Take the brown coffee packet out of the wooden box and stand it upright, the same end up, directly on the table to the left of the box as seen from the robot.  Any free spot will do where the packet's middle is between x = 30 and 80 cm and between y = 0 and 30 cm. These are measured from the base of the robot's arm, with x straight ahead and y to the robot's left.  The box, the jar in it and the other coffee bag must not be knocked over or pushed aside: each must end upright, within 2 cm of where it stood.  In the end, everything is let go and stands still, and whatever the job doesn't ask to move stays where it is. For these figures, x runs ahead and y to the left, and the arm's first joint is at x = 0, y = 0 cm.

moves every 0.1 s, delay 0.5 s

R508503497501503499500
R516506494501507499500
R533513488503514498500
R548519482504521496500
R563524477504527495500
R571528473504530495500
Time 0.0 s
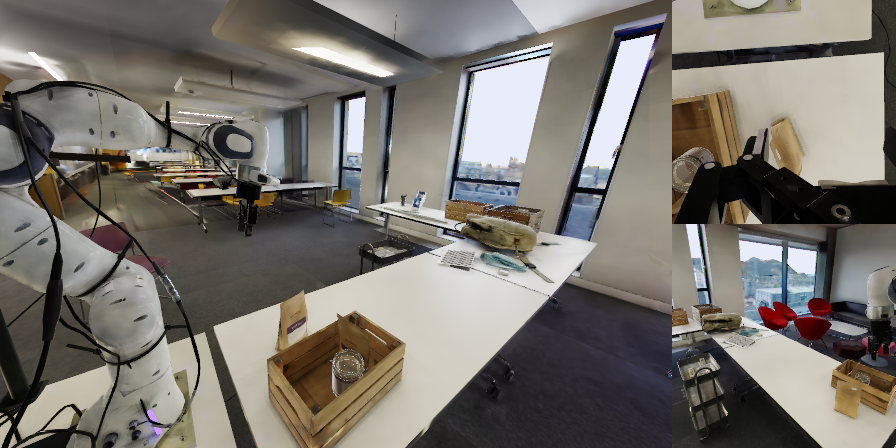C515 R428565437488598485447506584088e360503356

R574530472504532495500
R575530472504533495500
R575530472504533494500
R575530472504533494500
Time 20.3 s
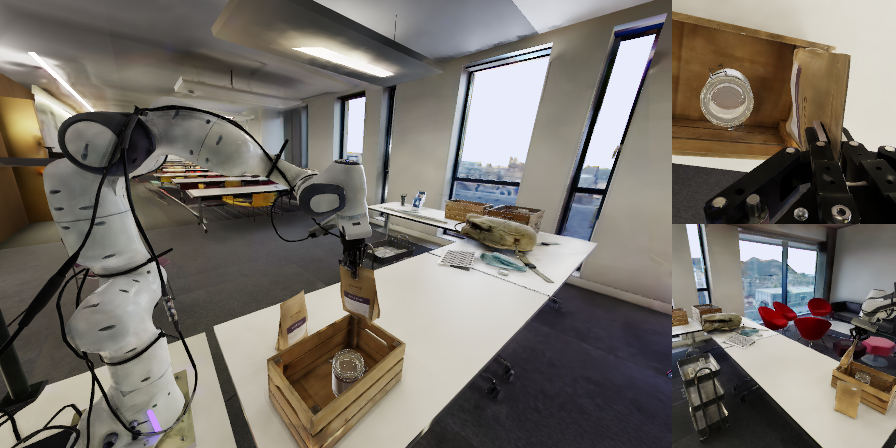C515 R516589424512598517558479579007e397499375

R490499533
R491500535
R492500538
R491500543
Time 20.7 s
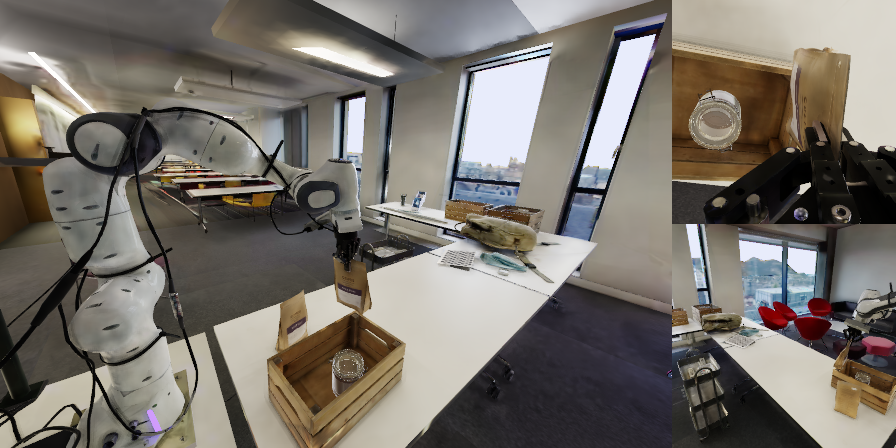C515 R512589434511598517558480579007e397499376

R493500535
R493502537
R493503538
R492504544
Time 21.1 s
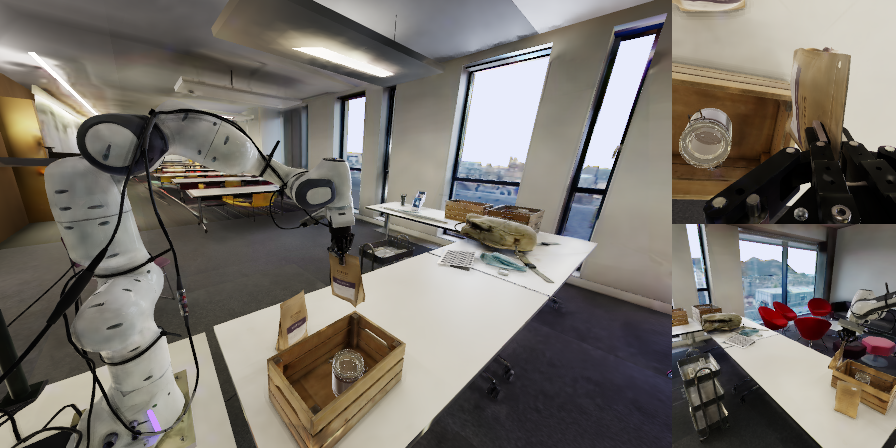C515 R508589445511598517558480579007e398499378

R494503536
R495513533
R496523530
R495531531
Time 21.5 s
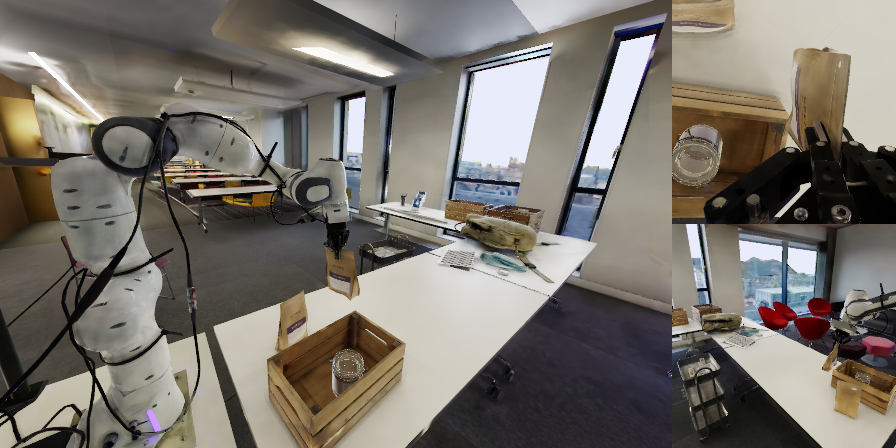C515 R505589456511598516558481579007e400499381

R496525524
R497531518
R499535511
R499542508
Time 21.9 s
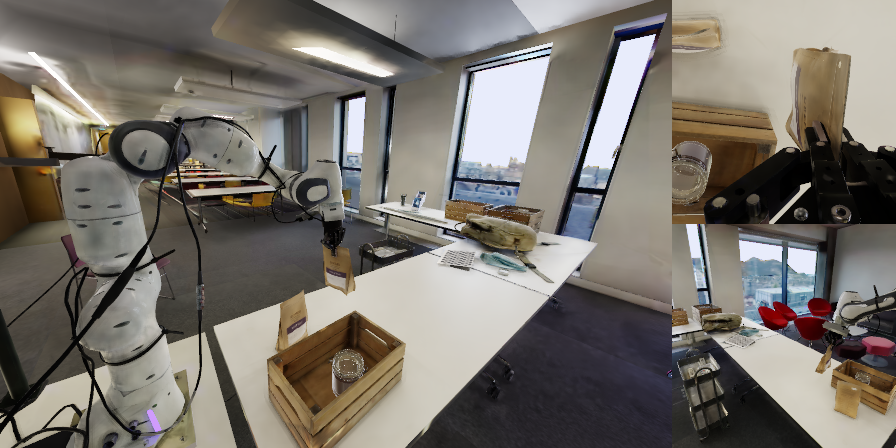C515 R502592466511598516558481579007e403500384

R498535505
R497537503
R497539502
R496543501
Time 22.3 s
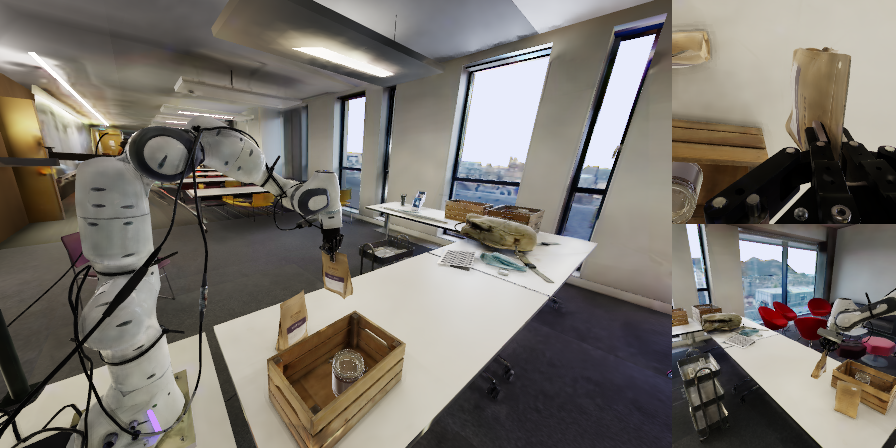C515 R501601472511598516558481579007e407502387

R496534501
R496533501
R496529501
R497527500
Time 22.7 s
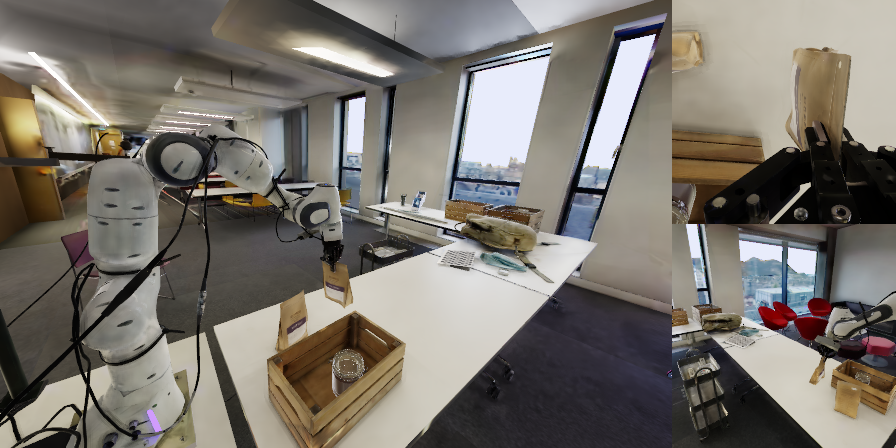C515 R502613473511598516558481579007e412504390

R496525500
R497518500
R497514499
R497512499
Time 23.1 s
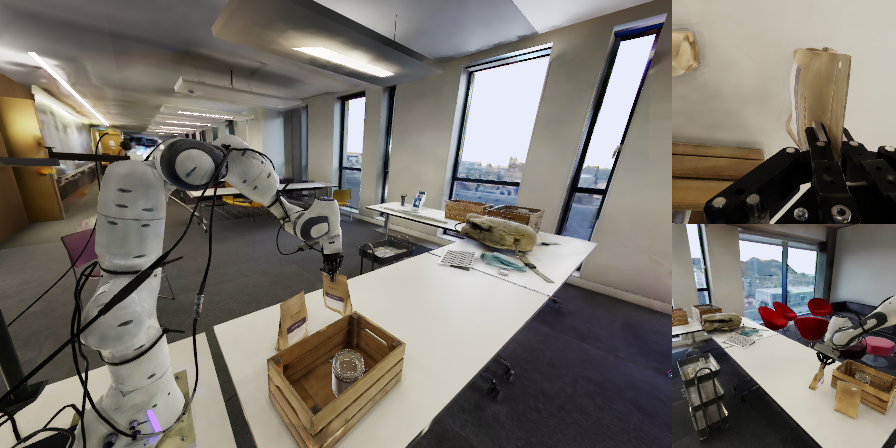C515 R501624474511598516558481579007e416507392

R497510499
R497510499
R497510499
R497508498
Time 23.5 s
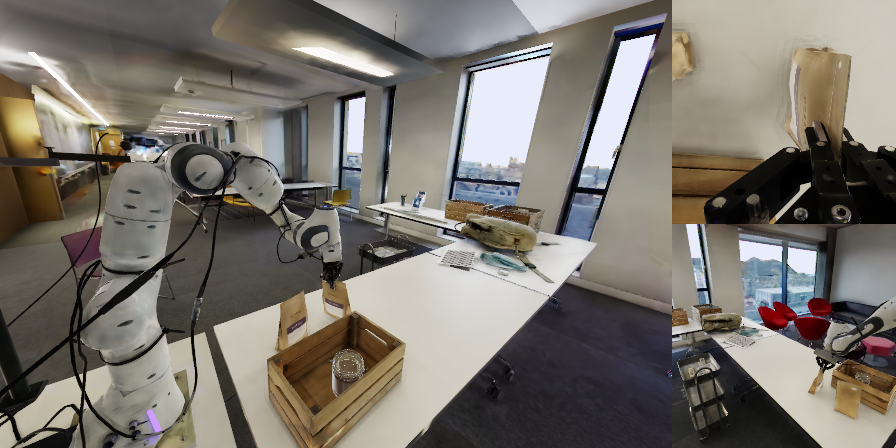C515 R501630474510598516558481579007e419509394

R497508498
R497508498
R497505498
R496504498
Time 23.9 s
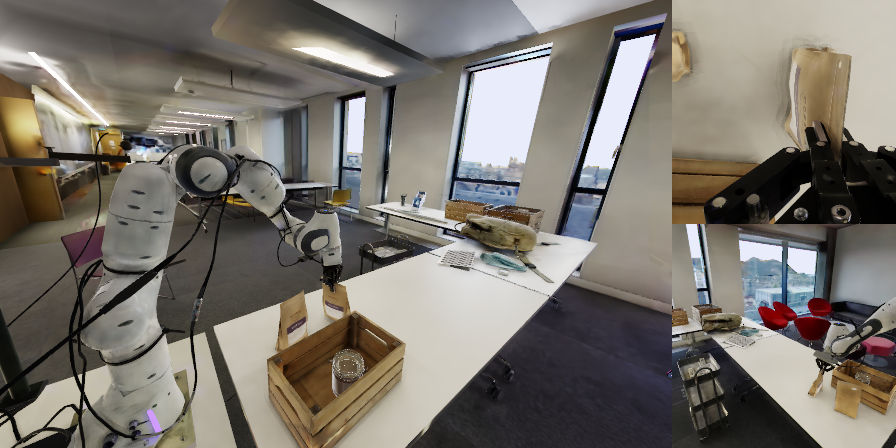C515 R501633474510598516558481579007e421510395

R496504497
R496504497
R496504497
R496504497
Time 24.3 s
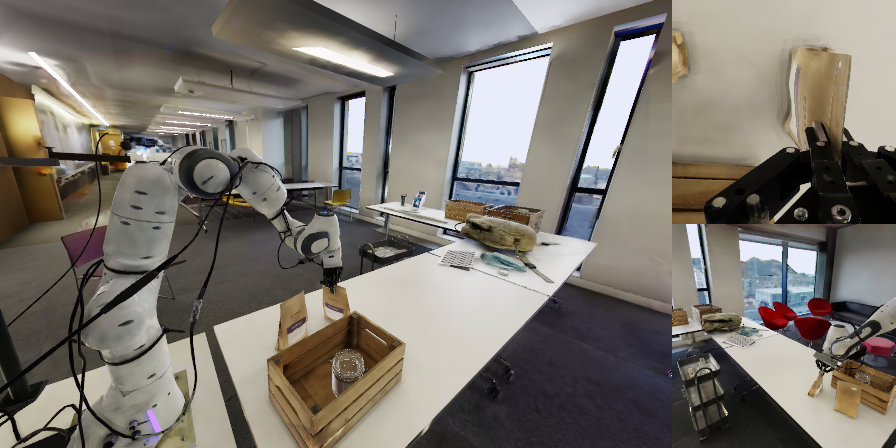C515 R501635474511598516558481579007e421510396

R497504497
R497504496
R498503495
R498503495
R498503495
R498503495
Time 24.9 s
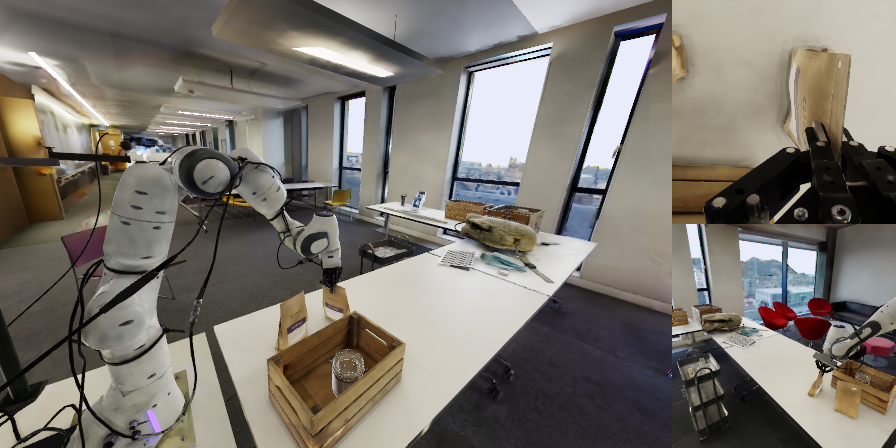C515 R501635475511598516559480578007e421510396

R498503496
R499503496
R499503496
R499503496
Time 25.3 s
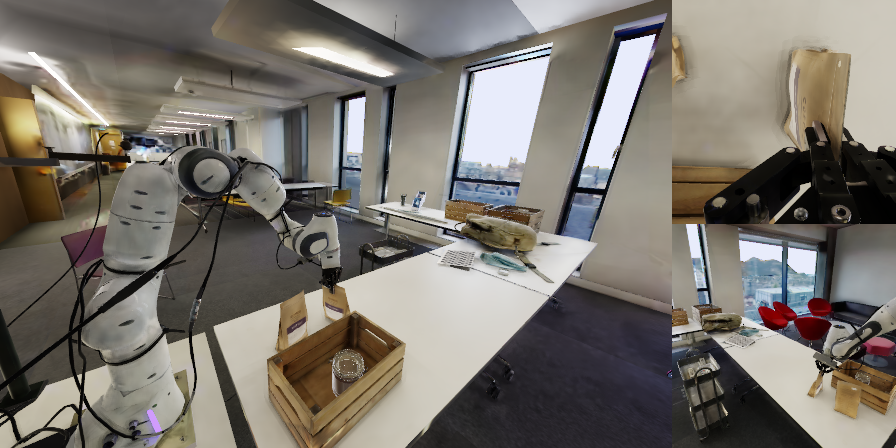C515 R501635475512598517559479578007e421510396

R499503496
R499503496
R499502496499500501537
R499501496499500501537
R498497496499500501540
R498490500500500500540
R497470500500500500540
R495452498500500500540
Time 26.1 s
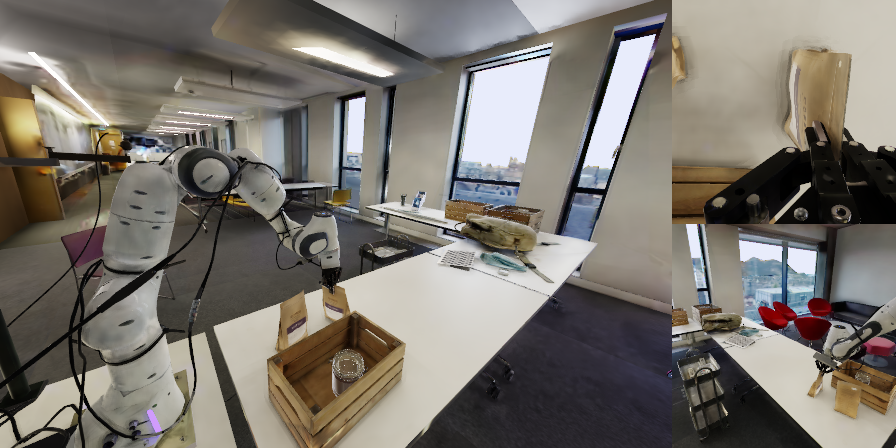C515 R501636474512598516560480578014e421510396

R492437495500500500540
R490429494501500500535
R489438495501500501526
R488451496501500502517
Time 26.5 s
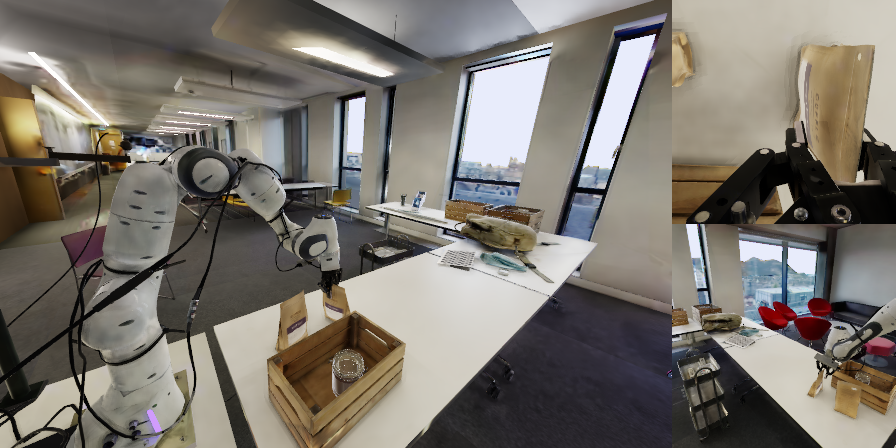C515 R501636472512598516560481578044e419509395

R489470499501499502509
R491483501502499502500
R492491503502499503500
R493492504502499503500
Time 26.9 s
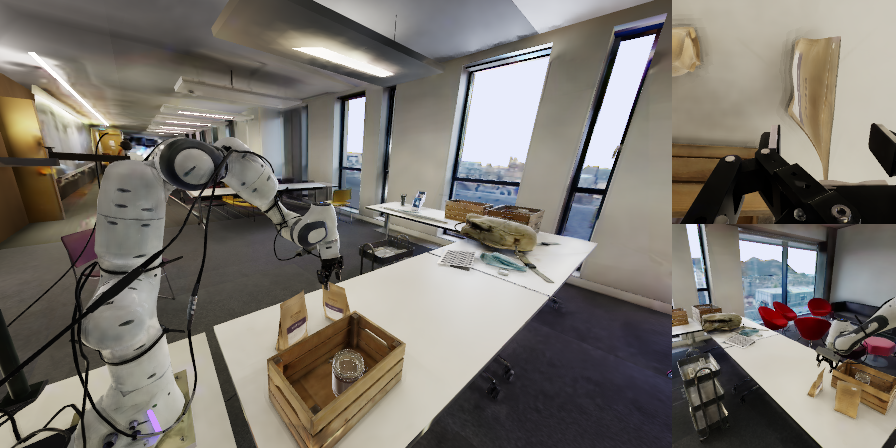C515 R500621470514598514560480577079e414505391

R495491505502499502500
R495490506502498502500
R496490505502498502500
R497492504
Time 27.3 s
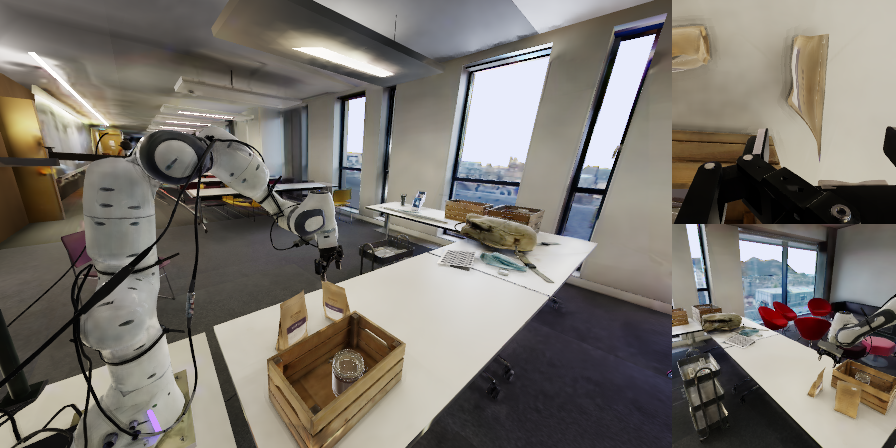C515 R499616469514598514560481577088e409503388

R499494503
R500497502
hold
R501501501
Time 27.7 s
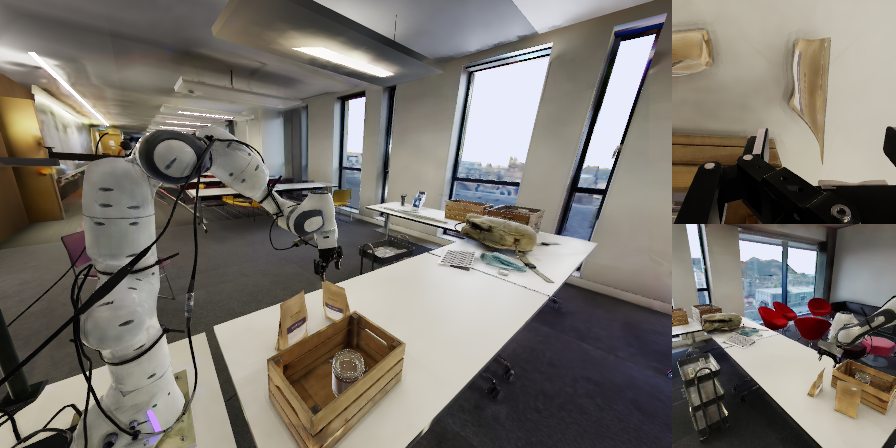C515 R498615469512598515561480577088e408503388

R502502501
R502502501
R501502501
R501502501
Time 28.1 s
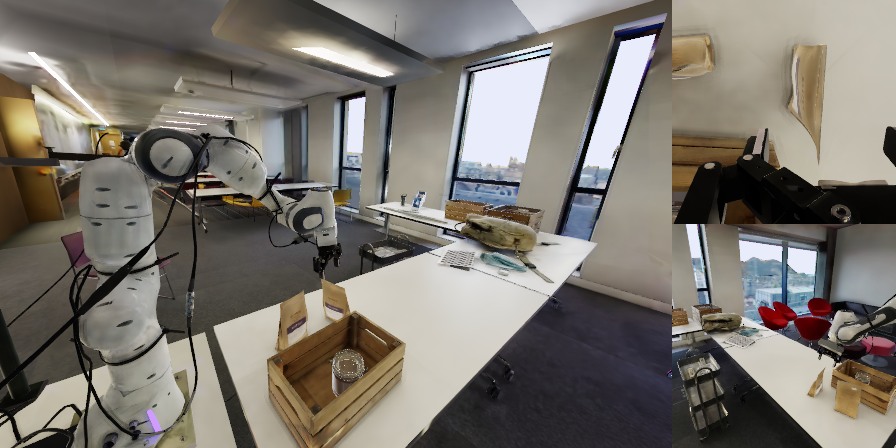C515 R497613470512598516560480578088e408502388

R501502501
R501502501
R501502501
R501502501
R501501501
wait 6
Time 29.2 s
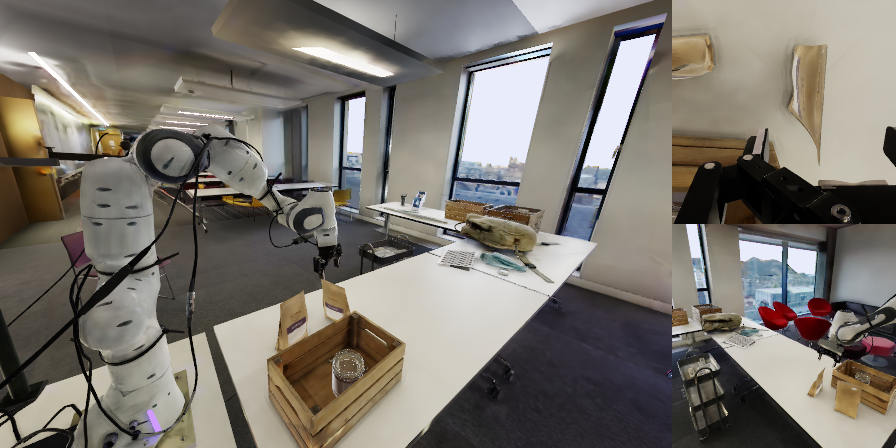C515 R498613470511598516560480578088e408503388

hold
hold
hold
hold
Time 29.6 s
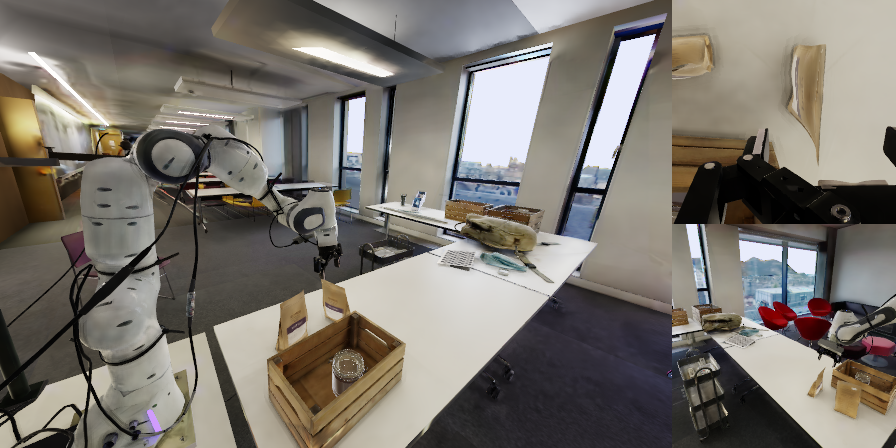C515 R498613470511598516560480578088e408503388

hold
hold
hold
hold
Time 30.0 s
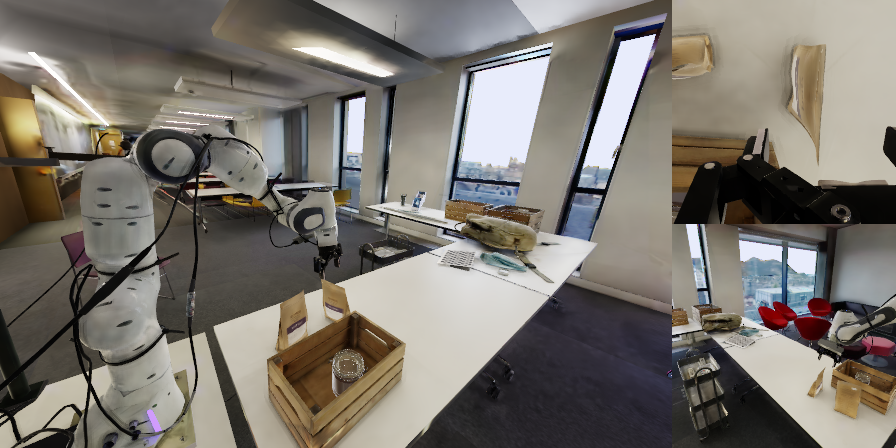C515 R498613470511598516560480578088e408503388

hold
hold
hold
hold
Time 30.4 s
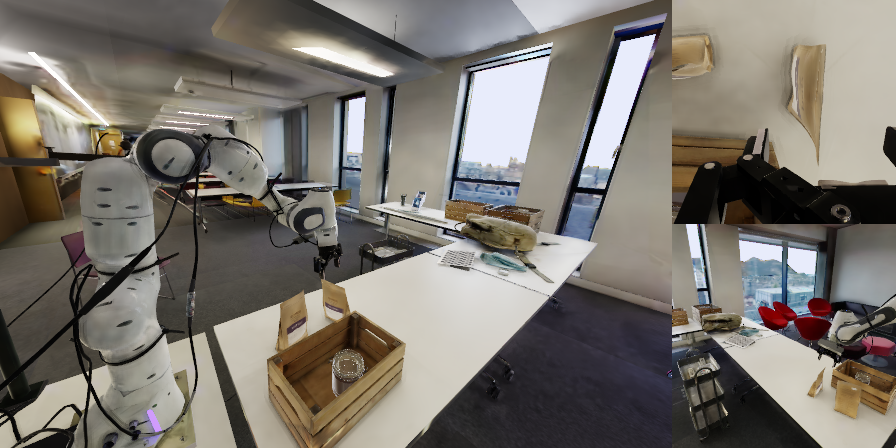C515 R498613470511598516560480578088e408503388

done
